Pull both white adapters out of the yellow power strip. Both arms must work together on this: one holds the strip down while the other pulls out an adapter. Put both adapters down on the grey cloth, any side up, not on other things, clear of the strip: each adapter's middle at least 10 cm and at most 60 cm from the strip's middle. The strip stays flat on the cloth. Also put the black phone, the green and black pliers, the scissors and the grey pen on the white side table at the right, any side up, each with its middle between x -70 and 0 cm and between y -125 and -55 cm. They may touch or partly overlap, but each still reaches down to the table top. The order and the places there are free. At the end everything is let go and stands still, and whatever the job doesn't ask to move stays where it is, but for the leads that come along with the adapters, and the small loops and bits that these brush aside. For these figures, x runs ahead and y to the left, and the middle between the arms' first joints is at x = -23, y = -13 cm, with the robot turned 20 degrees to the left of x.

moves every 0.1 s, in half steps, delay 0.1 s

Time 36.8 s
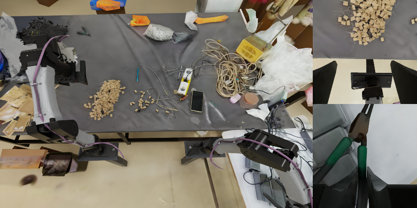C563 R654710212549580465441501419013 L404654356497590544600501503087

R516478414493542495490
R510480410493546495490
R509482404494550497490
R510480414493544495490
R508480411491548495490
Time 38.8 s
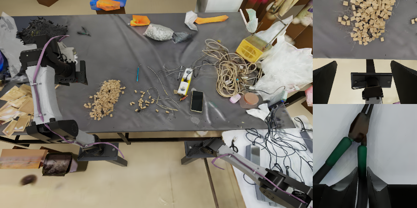C563 R664729168512580441402501480013 L404654356497590544600501503087

R485530490498510502518
R485520490498508502518
R485514490496508502515
R483514490496508502500
R481516494498508504500
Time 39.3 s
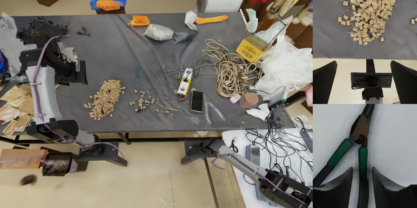C563 R665731167513579440402502481030 L404654356497590544600501503087

R479518496501508506500
R480492498498508504500
R480470502498508504500
R478448505498508504500
R482424504496508502500
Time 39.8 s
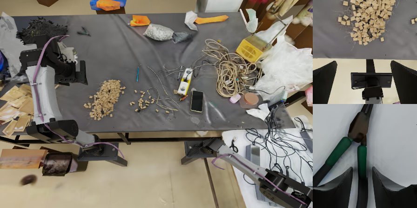C563 R664732168512581442402500481030 L404654356497590544600501503087

R489424495492508499500
R500426484487508495500
R502434482487508495500
R500442482487508495500
R502444482487508495500
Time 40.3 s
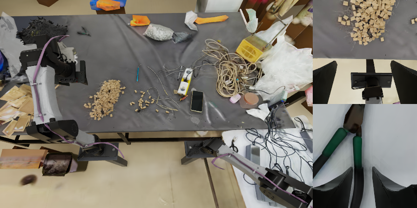C563 R662729170509583445402498481030 L404654356497590544600501503087

R502446482487506495500
R502446482487506495500
R502446482487506495500
R500446482487506495500
R502446482487506495500
R500446482487506495500
R500446482487506495500
R500446482487506495500
R500446482487506495500
R500446482487506495500
R500452484488506497500
R500466486492506497500
R501486492496504498500
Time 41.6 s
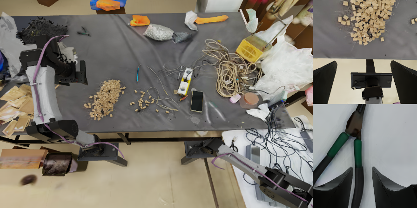C563 R662724169510580441401499483030 L404654356497590544600501503087

R502496496
hold
hold
R502498496
R500498496
hold
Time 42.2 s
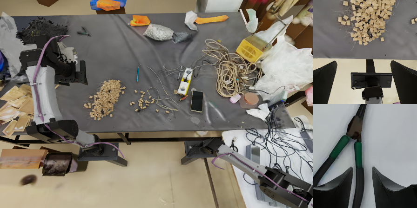C563 R662722168510579440401500484030 L404654356497590544600501503087

R498504500
R498504500
R484470522
R471438544
R468432568500492502500
R471446580500482504500
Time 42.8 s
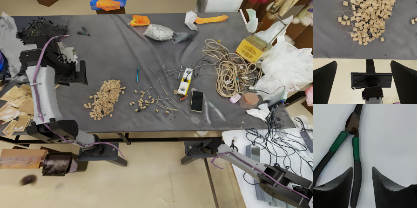C563 R659716171510579440401500484030 L404654356497590544600501503087

R477482579505476507500
R484516592510468513540
R492534602512462513540
R496534605512460513538
R496524603511458511518
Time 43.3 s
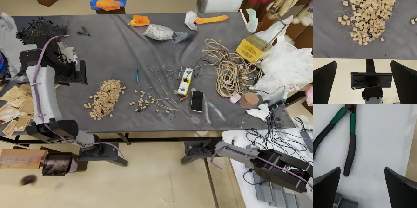C563 R654707186515579440404498473073 L404654356497590544600501503087

R496518603509458509510
R494520601509458509500
R494524603509456509500
R494526605511456509500
R492528604511458511500
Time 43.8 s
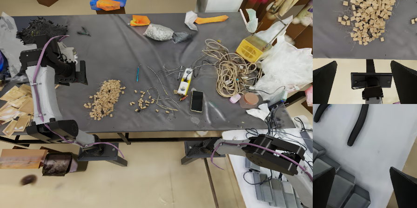C563 R651705203525580446412496453086 L404654356497590544600501503087

R492526604511458509500
R490526606509458509500
R490526604509458509500
R492526604509458509500
R490528606511456511500
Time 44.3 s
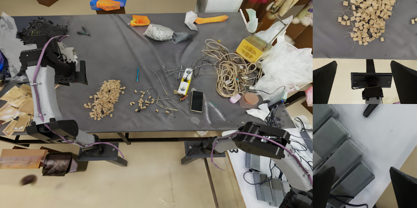C563 R649704221533582453424494436086 L404654356497590544600501503087

R486530604511458511500
R482530607512458513500
R480532609512458513500
R480532607512460513500
R478532607512460515500
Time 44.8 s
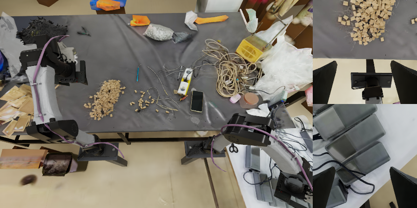C563 R647703238541583462440493420086 L404654356497590544600501503087

R478532607512458515500
R478532603512460515500
R476532603512460515500
R474532606510460515500
R474532604510460513500
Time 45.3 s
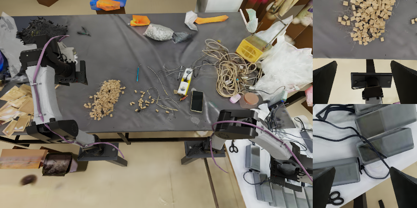C563 R645702256545585474460493409086 L404654356497590544600501503087

R473532602510462515500
R472532602510462515500
R471532600510462517500
R467532600510464517500
R467532600510464517500
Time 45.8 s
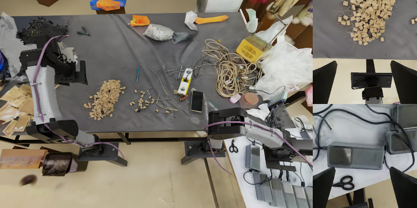C563 R642701275547587485482493402086 L404654356497590544600501503087

R467532596510464517500
R467532596510466517500
R465532597508468517500
R463530595508468519500
R460530593508470519500
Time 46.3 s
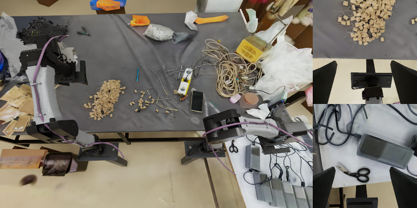C563 R639701293547588498506495400086 L404654356497590544600501503087

R462526593508470517500
R464524591506470517500
R460522589504468518500
R458520589504468516500
R460518585502470516500
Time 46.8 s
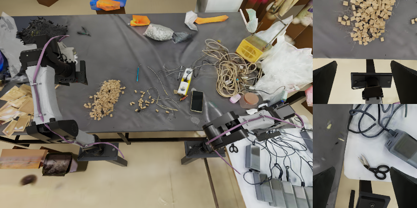C563 R633702311542590509528497404086 L404654356497590544600501503087

R455516582500470516500
R451516580500470516500
R451516578498470514500
R446516575498470514500
R440518571495470513500
